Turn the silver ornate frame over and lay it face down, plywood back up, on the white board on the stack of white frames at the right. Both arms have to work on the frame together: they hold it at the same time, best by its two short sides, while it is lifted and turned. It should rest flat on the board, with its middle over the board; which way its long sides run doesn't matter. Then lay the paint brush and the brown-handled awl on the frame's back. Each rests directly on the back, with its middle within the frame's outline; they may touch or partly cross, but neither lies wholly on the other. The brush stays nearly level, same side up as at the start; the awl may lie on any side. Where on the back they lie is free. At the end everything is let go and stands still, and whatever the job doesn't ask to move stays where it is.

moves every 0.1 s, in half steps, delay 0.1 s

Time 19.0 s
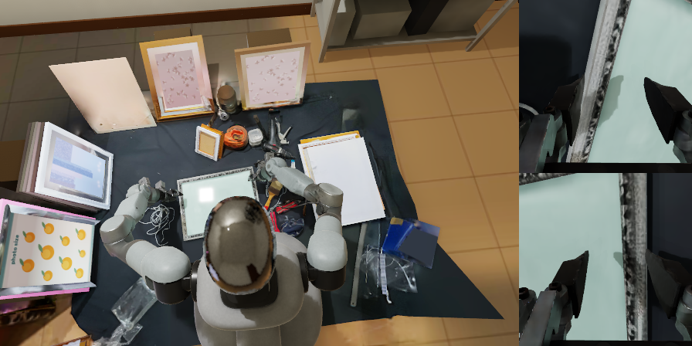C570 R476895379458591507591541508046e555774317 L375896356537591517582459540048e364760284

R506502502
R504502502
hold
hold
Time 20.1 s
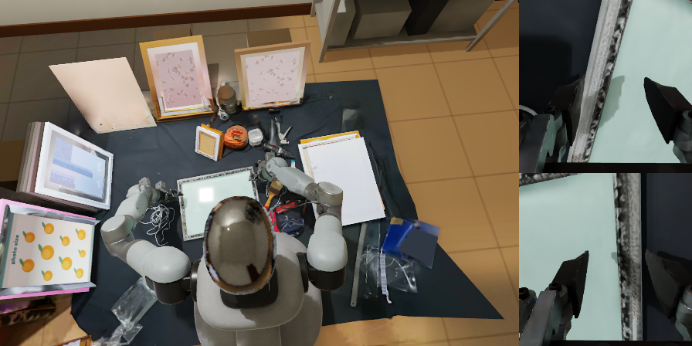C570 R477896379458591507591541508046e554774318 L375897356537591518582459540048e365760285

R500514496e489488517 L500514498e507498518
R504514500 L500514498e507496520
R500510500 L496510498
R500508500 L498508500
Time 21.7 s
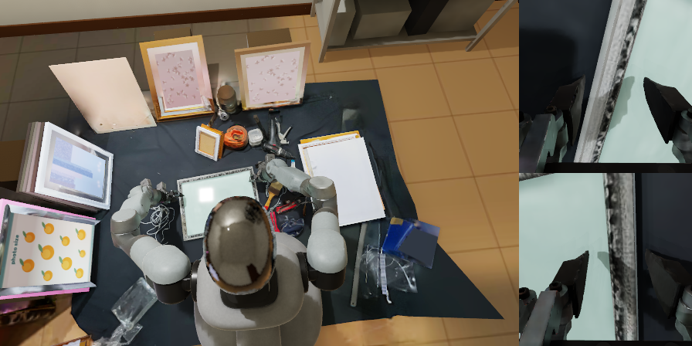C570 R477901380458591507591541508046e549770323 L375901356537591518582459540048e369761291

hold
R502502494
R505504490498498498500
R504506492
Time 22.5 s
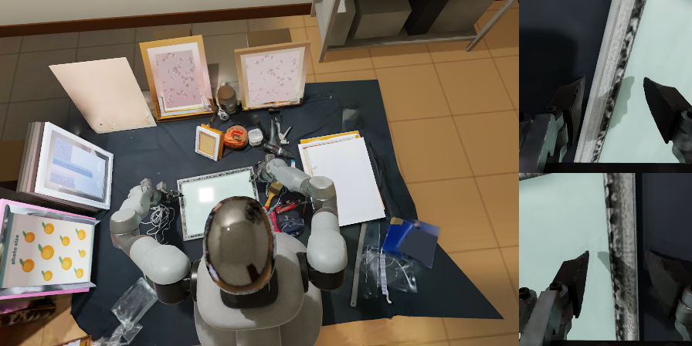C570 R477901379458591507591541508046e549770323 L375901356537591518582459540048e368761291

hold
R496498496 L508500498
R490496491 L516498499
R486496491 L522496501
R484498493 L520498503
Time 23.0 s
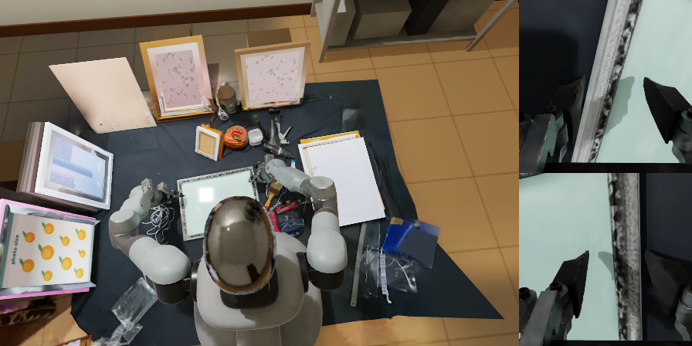C570 R476901379458591507591541508046e550770323 L376901356536592517583460540048e368760290

R484500495 L518500505
R478498495e487494509 L522500505
R470494492e485492511 L528500507e499492512
R464490490 L536498508e501490514
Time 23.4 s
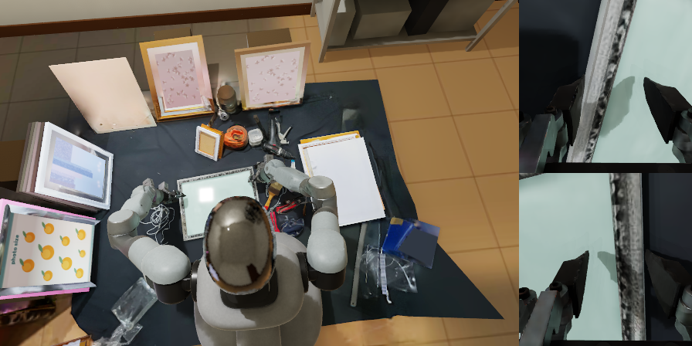C570 R476901379459591507591540507046e549770324 L377901356535592517583461540048e367759290

R454486490 L544496508
R447482487 L553494511502500494500
R437472485502496506500 L561488511504500492500
R431464484502494508500 L567484512507502490500
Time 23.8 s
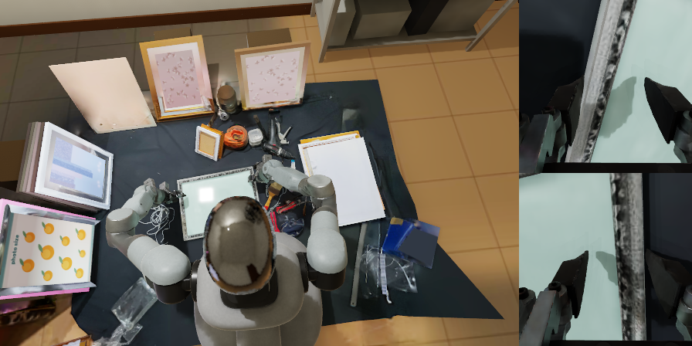C570 R475901379463592508593537507047e549769325 L377901356532593517584463541049e366757291

R429464482499494512500 L567484514507502488495
R431450482503496514500 L567472516511502489495e482478497
R433434480509496517500 L565458517517502491495e471466486
R431442478505494516500 L565466514513504489506
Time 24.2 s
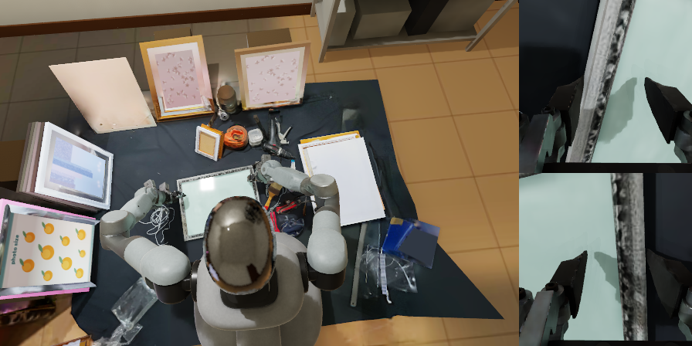C570 R475897380464592512593535509049e552768325 L377899356530593522584463539049e362754288

R431464474499492514500 L567480512507502486500
R431474476497494512500 L565488514503502486500
R433476476497494512507 L565490515503502486500
R431476476497494514500 L563490515503504488500
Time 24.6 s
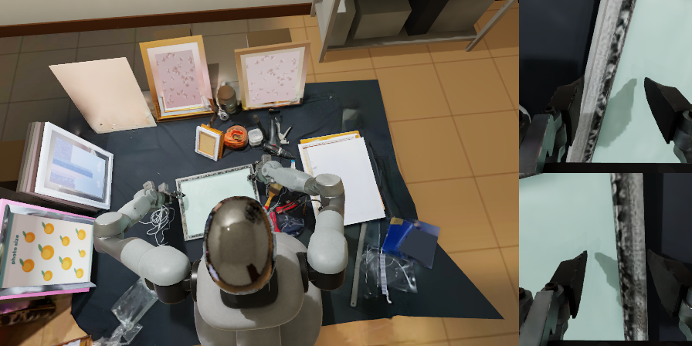C570 R475895379464592514593535510049e556766325 L378897355530592525584462538049e359751286

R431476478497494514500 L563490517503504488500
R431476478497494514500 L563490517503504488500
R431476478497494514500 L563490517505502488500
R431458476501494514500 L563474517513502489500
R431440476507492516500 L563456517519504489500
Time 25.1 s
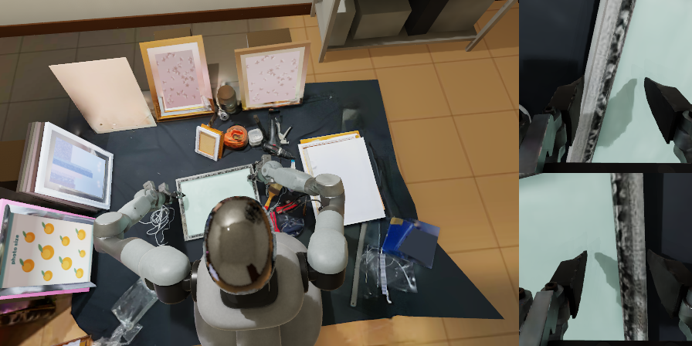C570 R475894380463592515593535510049e557766325 L377896355529592526585463538049e359750285

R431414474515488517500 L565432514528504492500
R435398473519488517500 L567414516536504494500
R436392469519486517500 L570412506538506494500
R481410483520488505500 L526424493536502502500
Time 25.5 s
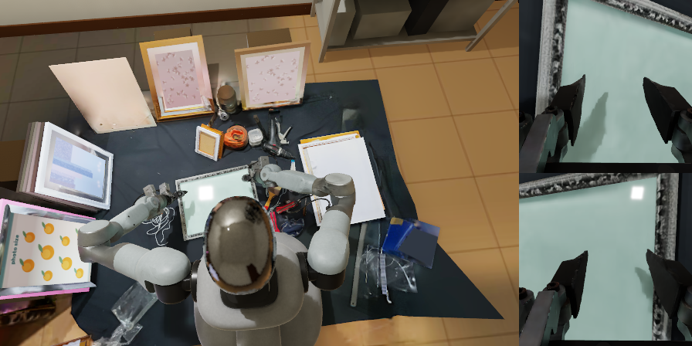C570 R467879377455586523589541520047e566762324 L384883358530584544585455527046e352743277

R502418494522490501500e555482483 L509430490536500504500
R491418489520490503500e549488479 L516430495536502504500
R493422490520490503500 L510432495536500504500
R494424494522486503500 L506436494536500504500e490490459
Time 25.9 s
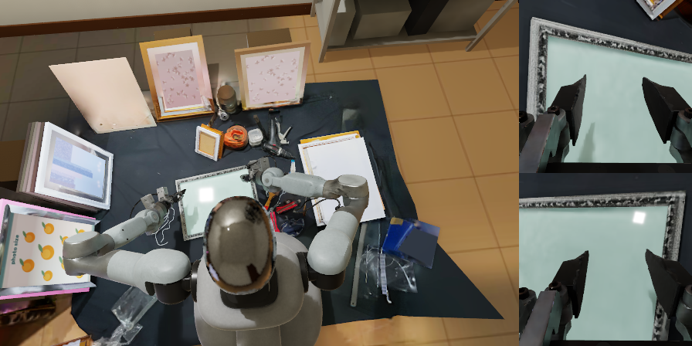C570 R467863376452582533587538532047e576758322 L385868358527571565587453515046e347737268

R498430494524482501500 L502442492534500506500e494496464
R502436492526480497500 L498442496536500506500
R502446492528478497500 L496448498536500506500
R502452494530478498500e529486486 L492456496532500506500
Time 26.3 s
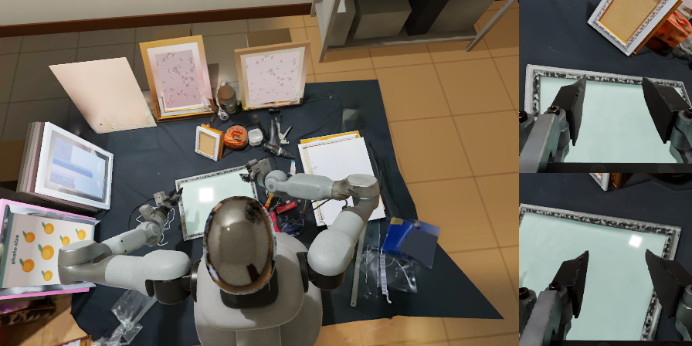C570 R467850376448575541582530549047e583753320 L384856358524552582589455502046e346736262

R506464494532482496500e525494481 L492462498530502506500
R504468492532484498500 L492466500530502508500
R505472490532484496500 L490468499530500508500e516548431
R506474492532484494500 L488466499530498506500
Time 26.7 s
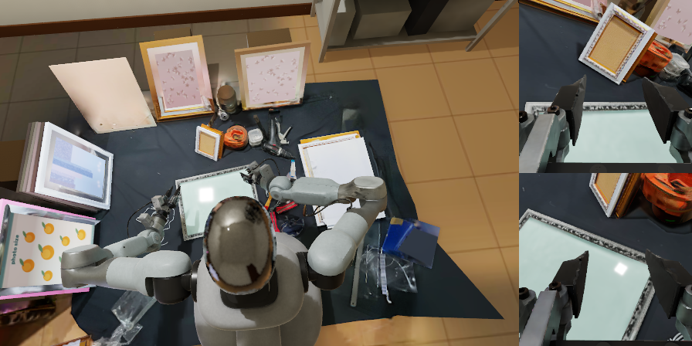C570 R468842376444565551575514565047e588750318 L383847358523534591591460492046e348740257

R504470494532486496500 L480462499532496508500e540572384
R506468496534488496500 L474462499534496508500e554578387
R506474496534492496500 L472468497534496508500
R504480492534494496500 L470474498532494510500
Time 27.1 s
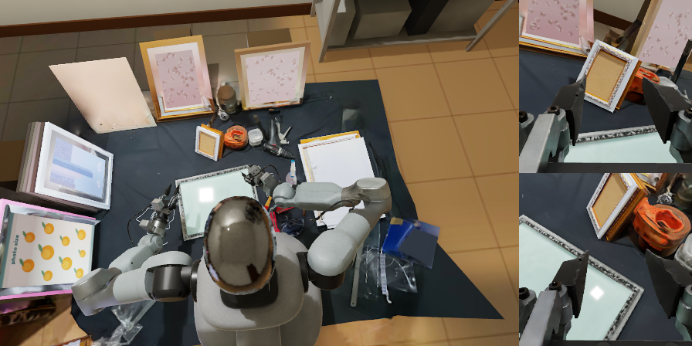C570 R469835377441553561569494572047e590749316 L383840358523513596593467482046e357755238

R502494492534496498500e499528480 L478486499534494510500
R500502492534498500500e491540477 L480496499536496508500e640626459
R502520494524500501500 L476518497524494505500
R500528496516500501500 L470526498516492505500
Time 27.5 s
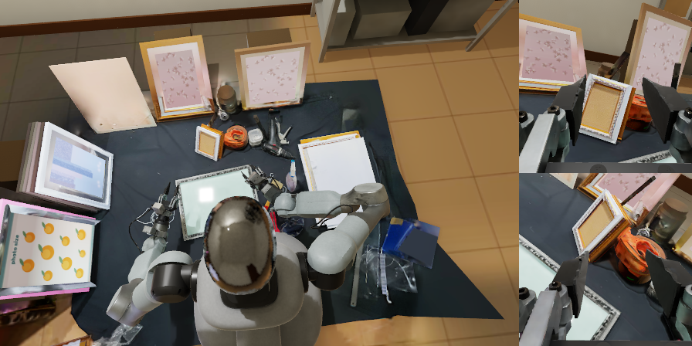C570 R469832376440536571567475570047e590754313 L383837358523491597594477476046e377775227

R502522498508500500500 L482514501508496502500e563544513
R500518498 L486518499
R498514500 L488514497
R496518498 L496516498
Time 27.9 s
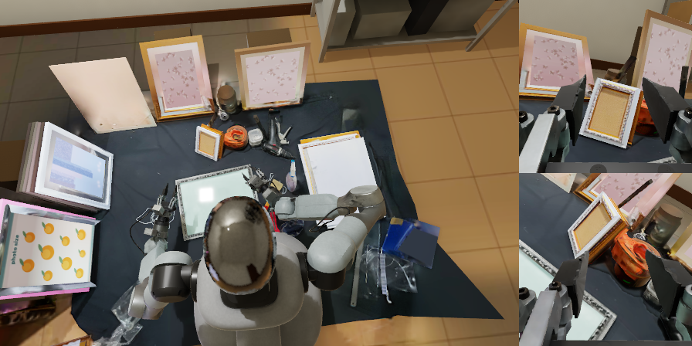C570 R470836376440532573567472568047e587757312 L380840359521487597595480477046e389784229

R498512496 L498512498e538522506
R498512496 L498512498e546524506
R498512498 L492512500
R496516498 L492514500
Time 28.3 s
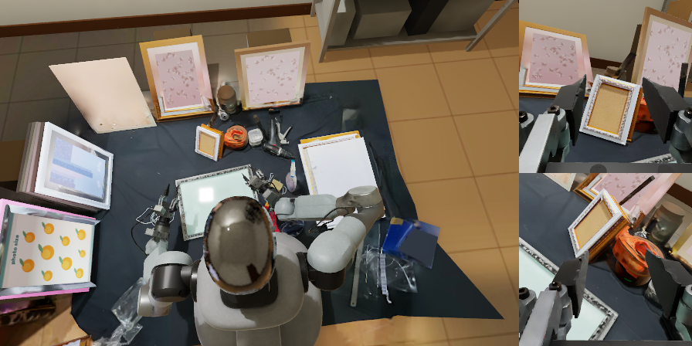C570 R469839376440532573567472568046e586759312 L381842358521487597595480476046e395787231

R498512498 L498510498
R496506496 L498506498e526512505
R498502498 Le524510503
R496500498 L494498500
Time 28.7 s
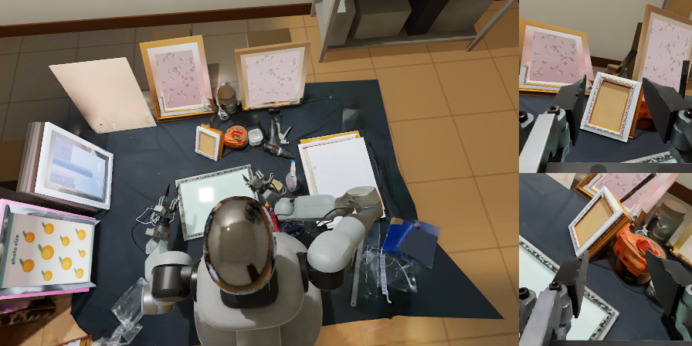C570 R470840376440532573567472568046e586759312 L381844359521487597595480476046e397789233

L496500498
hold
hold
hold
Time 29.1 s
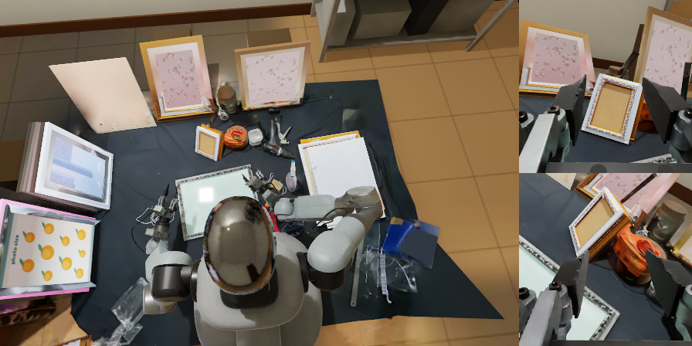C570 R469840376439532573567472569046e586759312 L380844359520487597595480477046e398788232

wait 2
R504504502484506499500 L496502498486500497500
R506508504468512500500 L494506500470500494500
R503500512466514504500 L498498500466502494500
R503502514466514504500 L506494504468502492500e483470445
R505512512466514502500 L504500504466502492500e484472457
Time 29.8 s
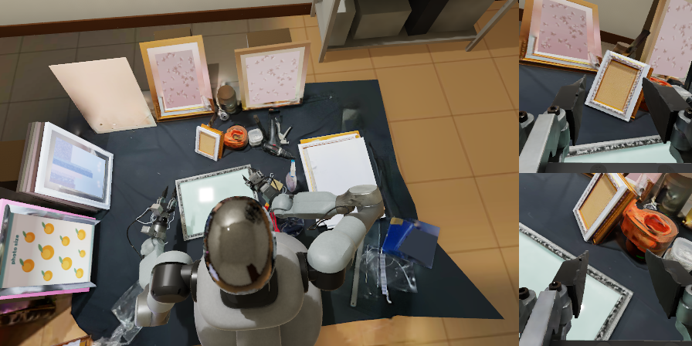C570 R470844376445548568573487568046e587758313 L378847358520507598594471483046e394784223

R505514514466514502500 L496502504468500492500
R505522514466514502500e496506498 L496504506468500494500
R501524516466514502500e492510500 L498512504466500492500
R505536514466514502500 L498514504466500492500
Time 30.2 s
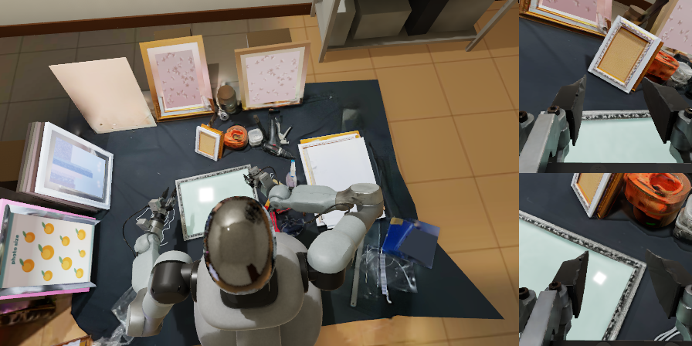C570 R471849377451564558579505561046e586757314 L377851357520531593592462492046e389778217

R505538514466514502500 L496516504468500494500
R509544517464516502500 L496520502466500494500
R507544518466516502500 L496524502466500492500
R509548519466516500500 L498526506468500492500
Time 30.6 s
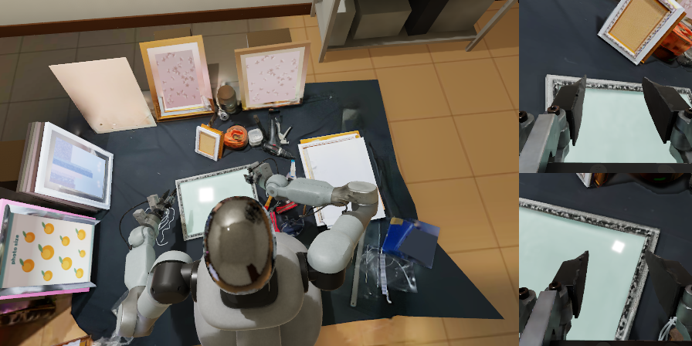C570 R472858378455578544584522549046e582759316 L376857356522552582590456504046e383775218

R509552519466514500500 L498532506466500492500
R509556521466514502500e459522512 L496534504464500492500
R511560521464516500500e453522512 L492536504466500492500e455488556
R511568517468516500500 L494536502470500494500e453484554
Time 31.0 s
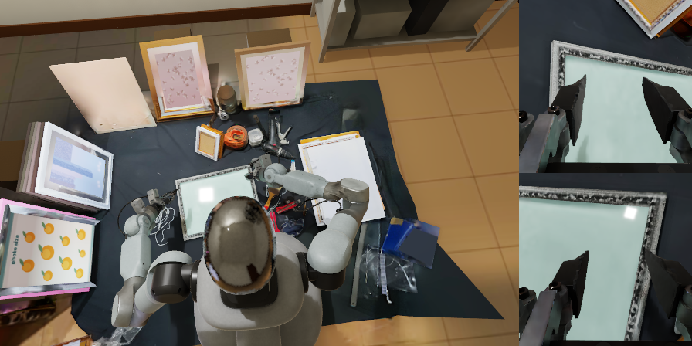C570 R473869379457586526588533534046e575762319 L376864357526570567586452516046e378775225

R509572517476512501500 L492536498472502497500
R513576513478512499500 L498532498476500495500
R513578511478512499500 L494530502478500497500
R510576509480510499500 L494534500476500497500e438454565
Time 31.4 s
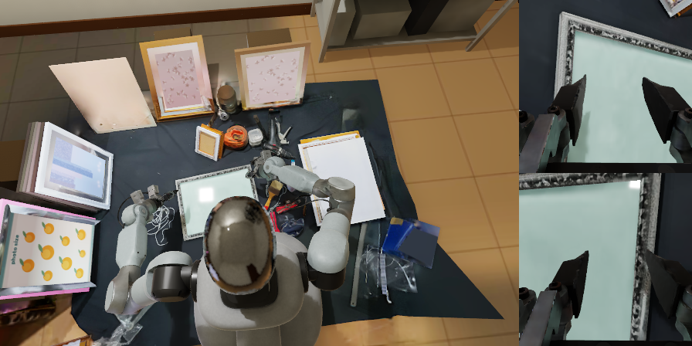C570 R473883381458590513590539521046e563767321 L375870356530580553584452525046e372773236

R514578509480510499500e419510520 L490536497476500497500e434446575
R514554507486508499500e439500519 L490528493484502499500
R519524513496504496500 L492546492480502499500
R513504511 L494560494474500495500
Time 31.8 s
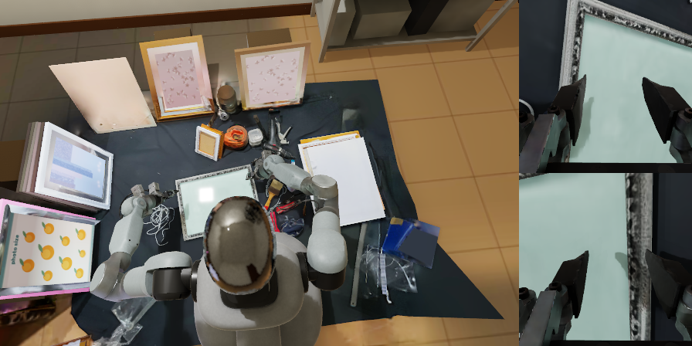C570 R474895381458591505590541511046e551769324 L375876356532585541583453531046e362766248

L486558499476500497500e479470599
L480550493480500501500
Re497486512 L484544493484500501500
Re497484514 L492536496488500499500
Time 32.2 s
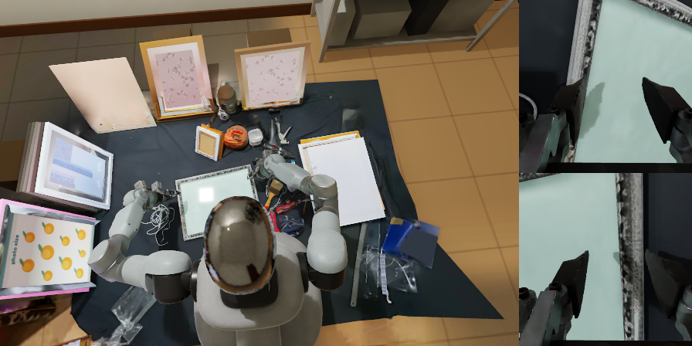C570 R474895381458591505590541511046e550769324 L374886356535589529581456538046e360762265

R502500504 L492530496490500499500
L492524496492500500500
L494518498494500500500
L494516498494500500500
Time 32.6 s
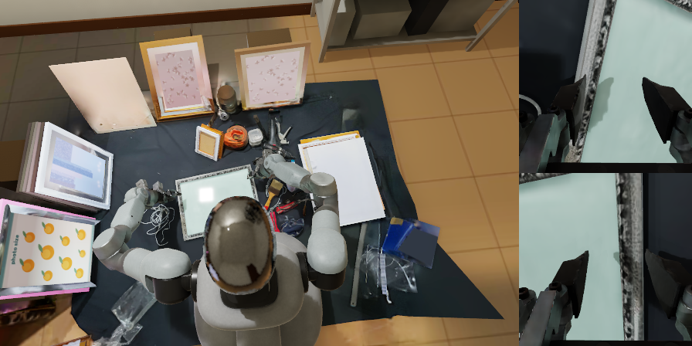C570 R474895382459591505591541511046e550767326 L374892356536590523581457541046e361761274

L496516498494500500500
Re497484514 L496516500494500500500
Re497484516 L496514498
R504502500 L494508498
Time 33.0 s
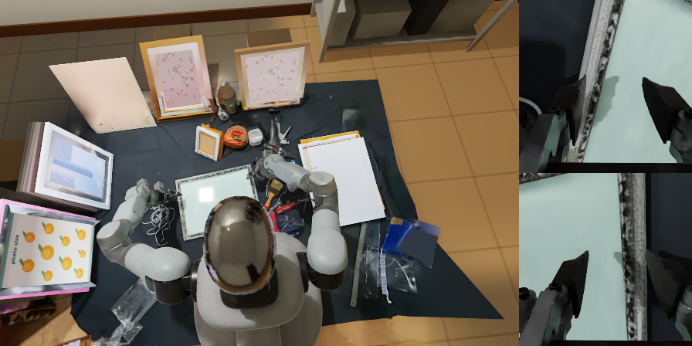C570 R474895382458591505590541511046e550766327 L374895356537591520580458542046e363760280

R502500500 L494502498e499494510
Le499494510
hold
hold
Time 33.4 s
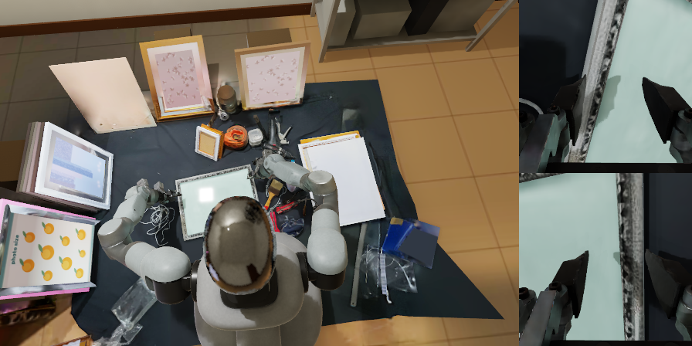C570 R474895382458591505591541511046e549765327 L373895355537591520580458542046e363760282

hold
hold
hold
hold
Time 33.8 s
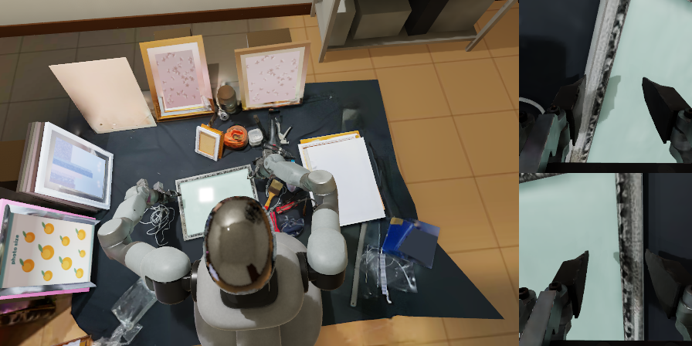C570 R474895382458591505591541511046e549765328 L373895355537591520580458542046e363760282

hold
R502506498 L502506500
R504512498 L504512500
R506514498 L506514498
R500514496 L504512498
R498514498 L500514498e509498523
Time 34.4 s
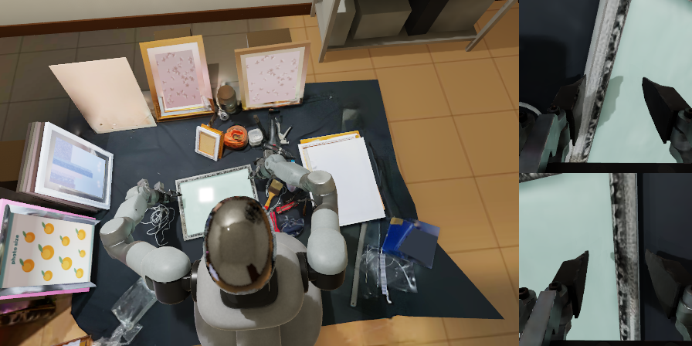C570 R475897382458591505591541511046e548766327 L374897356537591520580458542046e364761283

R498514496 L500514498e509496524
R500514496 L498512498
R500512496 L498510498
R498510494e488496505 L502508498
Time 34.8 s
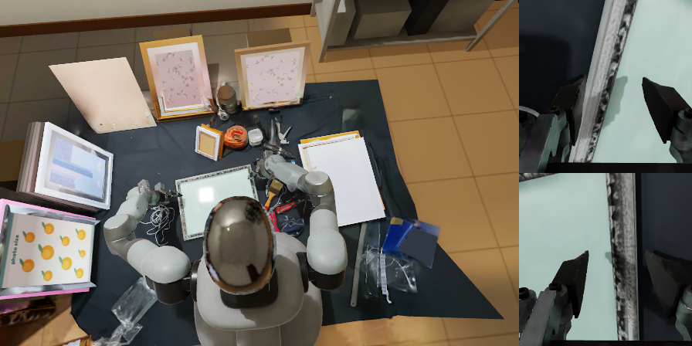C570 R475899382458591506591541511046e546767327 L373899356537591520580458542046e365760286

R498508494e488494507 L500508498
R500506500 L502508498e507498516
R500506502 L502508496e507496516
R498506500 L500506498
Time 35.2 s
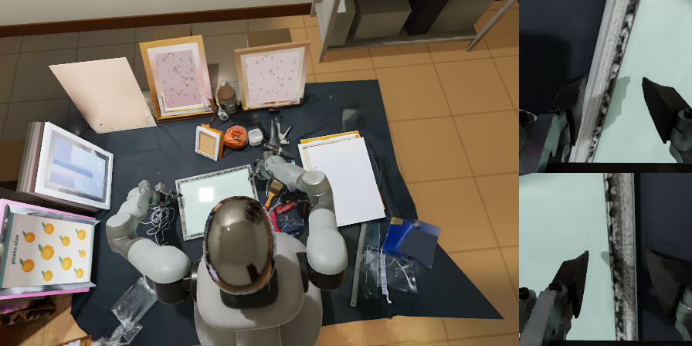C570 R475900382458591505591541511046e544766328 L374900356537591520580458543046e367761287

R498508496 L500506498
R498508496 L502506500
R498508496 L502508500
R498508496 L502508498
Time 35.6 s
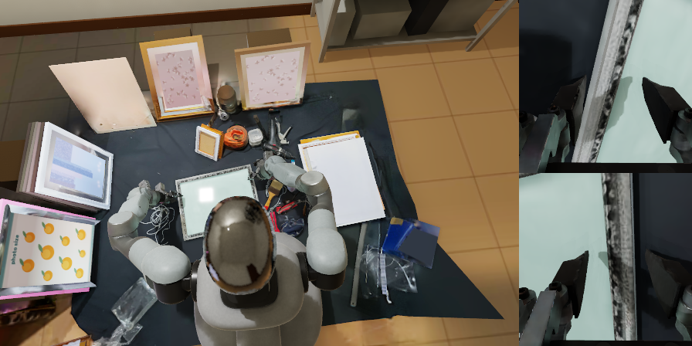C570 R475901382458591506591541511046e543767327 L373901356537591520580458542046e367761289

R498508494 L502508496
R500508494 L500508496e507498516
R500500500 L500500500
R500500500500500500500 L500500500500500500500
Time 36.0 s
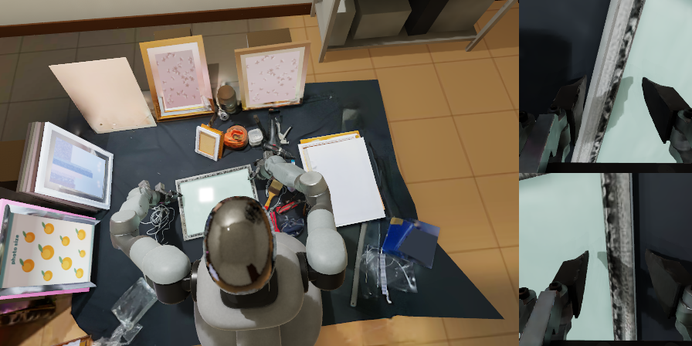C570 R475901383458591506590541511046e542767327 L373901356537591520580458543045e368761290

hold
hold
R500502494
R501504490500498498500
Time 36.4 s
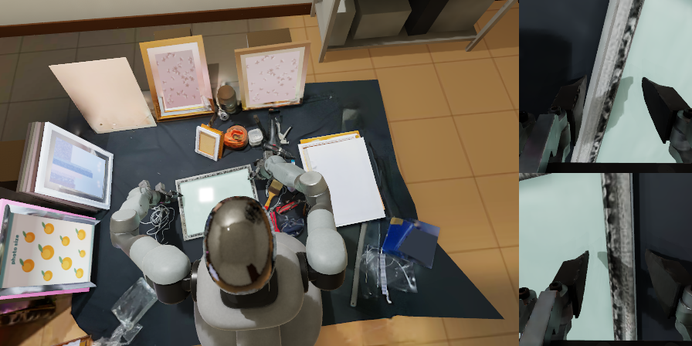C570 R475901383458591506590541511046e542767327 L374901356537590520580457543045e368761291

R500506492
R500508494
R500500500
R500500500
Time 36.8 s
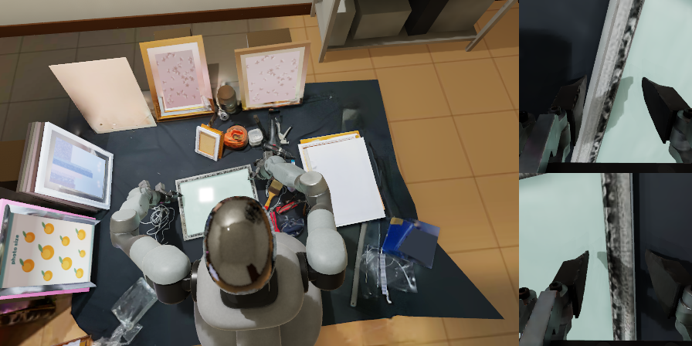C570 R475901383458591506590541511046e542767327 L374901356537590521580457543045e368761291

hold
hold
R492498494 L506500498498502502500
R485496489 L512498497496504504500
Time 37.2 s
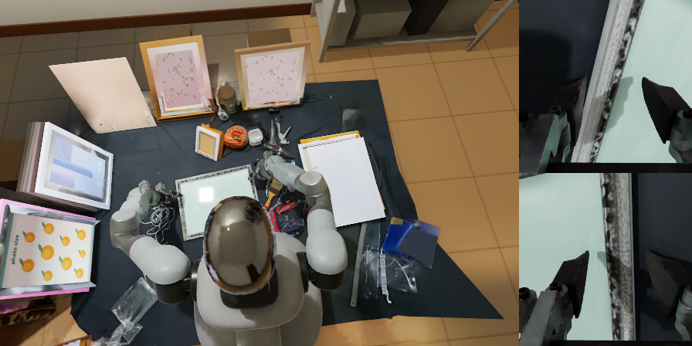C570 R475901382459591506591540511046e542767327 L373901356537591520580458543045e368761291

R481496489 L518498499
R482498495 L524498503
R484498497 L520498505
R478496497 L524498505
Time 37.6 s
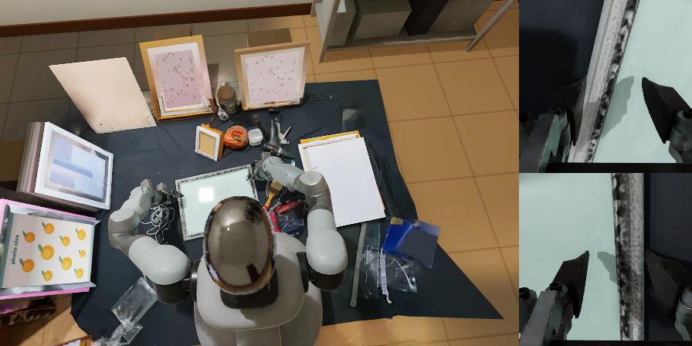C570 R473901381459591505591540512046e542767327 L375902356535592518581460543045e367759291

R470494494 L532498508
R464490492 L540498508e501490514
R454486490 L548496511e499486516
R447482487500500508500 L555494511502504494500
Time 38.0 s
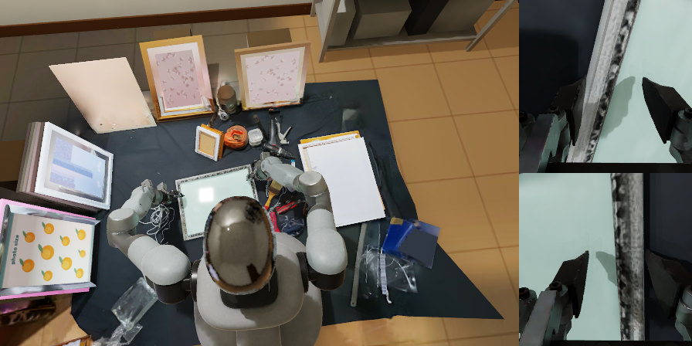C570 R473901381462592506592538511046e542767328 L375902356533593518581462544046e366758291

R437472485499498510500 L565488514504502494500
R431464482501498512500 L569484514506502492500
R429466482499498512500 L571484516507504488500
R431452476503496514500 L569470518511504489500
